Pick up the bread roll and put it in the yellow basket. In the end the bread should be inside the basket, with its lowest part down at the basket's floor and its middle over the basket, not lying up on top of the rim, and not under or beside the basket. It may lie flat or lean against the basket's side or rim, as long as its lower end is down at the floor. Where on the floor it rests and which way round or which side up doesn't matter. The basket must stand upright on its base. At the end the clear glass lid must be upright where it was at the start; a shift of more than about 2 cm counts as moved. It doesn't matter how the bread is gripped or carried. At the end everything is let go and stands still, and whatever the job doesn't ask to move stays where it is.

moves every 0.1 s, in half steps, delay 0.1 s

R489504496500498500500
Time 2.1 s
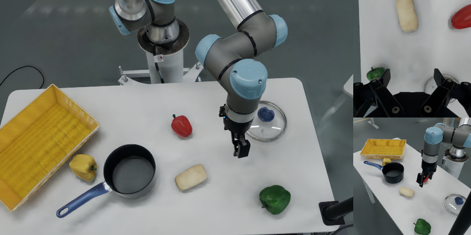C562 R534699338500600493521493403087

R477508489503494500500
R449522478503488500500
R431532467506484501500
R406548457506480501500
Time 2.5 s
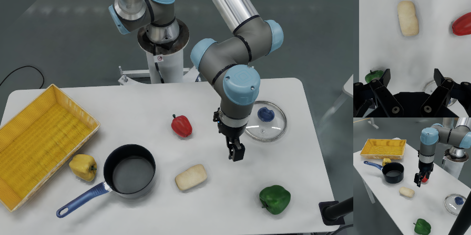C562 R528702336500600494526494404087

R397558451506478501500
R401566454506478501500
R415570458506478501500
R441568471506482501500
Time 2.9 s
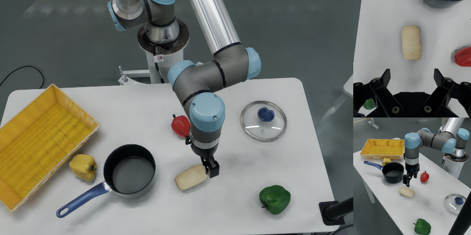C562 R510712328500600498539498408087

R459564481503484500500
R481548491500492500500
R489536496
R499516498
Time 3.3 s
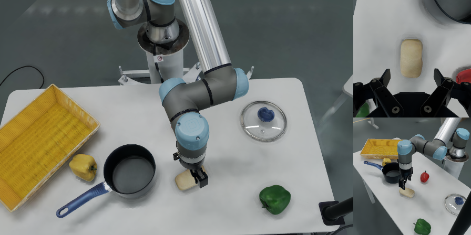C562 R503723324500600500547500412087

R499506498
hold
hold
R499516498
R499530498
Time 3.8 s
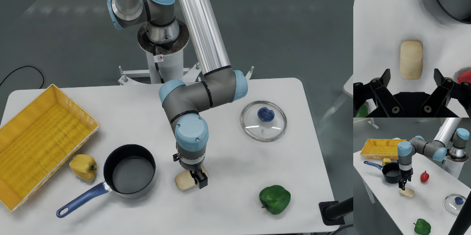C562 R503725324500600500547500412087

R499556498
R500570500
R500568500
R500554500
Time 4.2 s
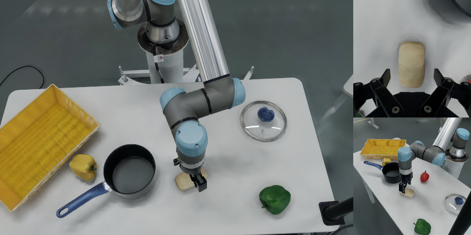C562 R503734324500600500547500411087

R500536500
R500530500
R500516500500500500460
R500510500500500500460
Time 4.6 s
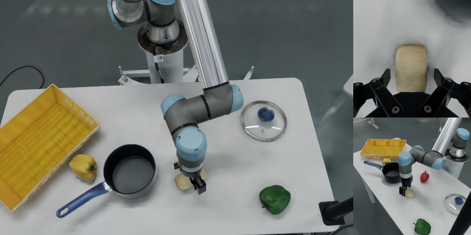C562 R503741324500600500547500411087

R500502500500500500460
R500502500500500500460
R500500500501500502460
R500502500501500502460
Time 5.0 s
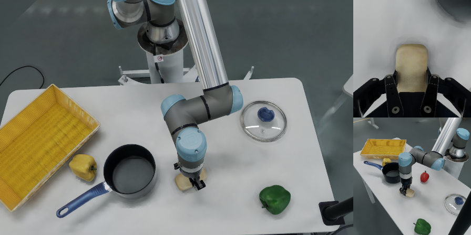C562 R503742324500600500547500411053

R502500499500500500460
R502500499499500498460
hold
hold
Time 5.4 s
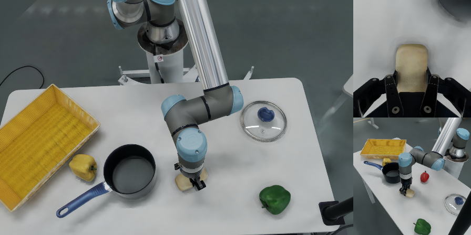C562 R503742324500600500546500411053

hold
R500482500
R500466500
R499426498
R497398500
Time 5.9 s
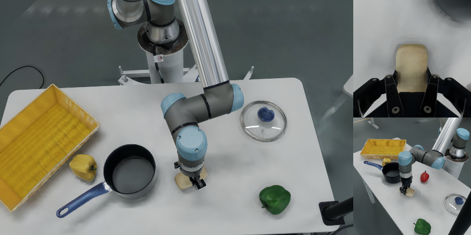C562 R503740324500600500547500411053

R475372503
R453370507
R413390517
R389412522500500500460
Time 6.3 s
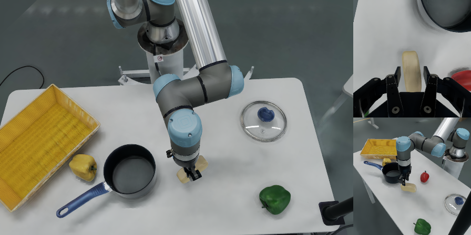C562 R497717325500600500547500411045

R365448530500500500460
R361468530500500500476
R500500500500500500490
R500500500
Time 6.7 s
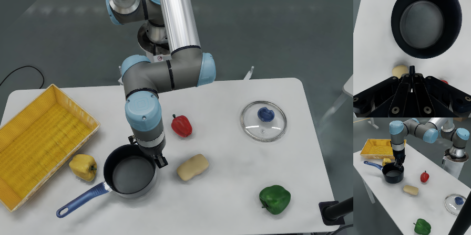C562 R476707330500600500546500411000

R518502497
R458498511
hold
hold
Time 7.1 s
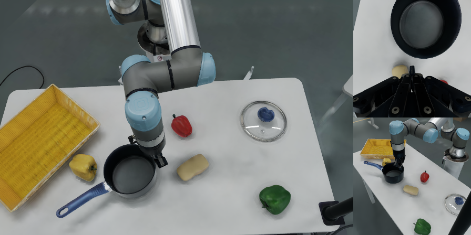C562 R477708330500600501547500412000

hold
R514502499500498500540
R528506501500498500540
R564516505500496500540
R588526508500494500540
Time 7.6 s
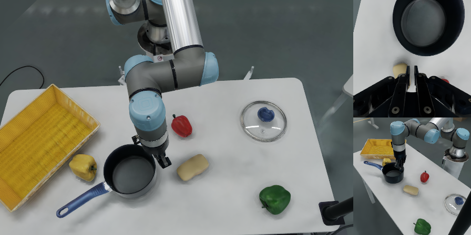C562 R480708330500600500548500412018

R609540509500492500540
R610552511500492500540
R588560508500492500538
R564562505500492500525
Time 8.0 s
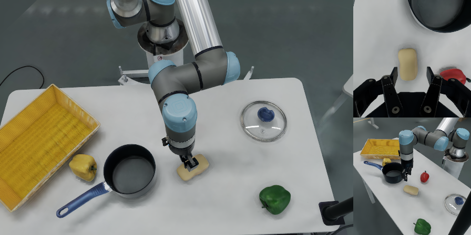C562 R496714332500600500551500414062

R530550503500496500513
R515540504
R503520500
R502510499
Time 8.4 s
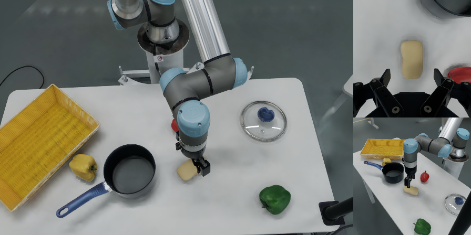C562 R504723332500600500554500416087

hold
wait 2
R500518500
R502532499
R501558502
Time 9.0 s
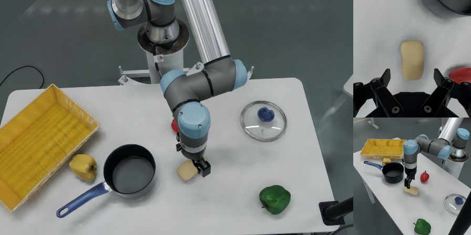C562 R505724332500600500554500416087

R501572502
R501570502
R500556500
R500540500
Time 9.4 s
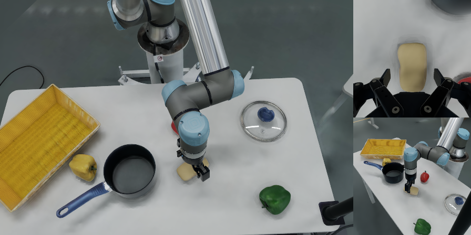C562 R505737332500600500554500416087

R500532503
R501518502500502500460
R501508502500502500460
R500502500500500500460
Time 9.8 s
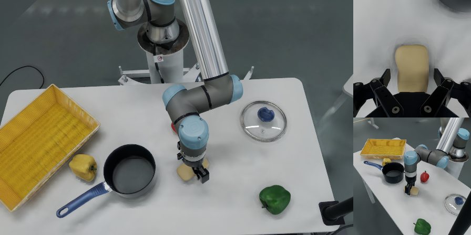C562 R505742332500600500553500415079

R500502500500500500460
R500502500500500500460
R500502500500500500460
R498502501500500500460
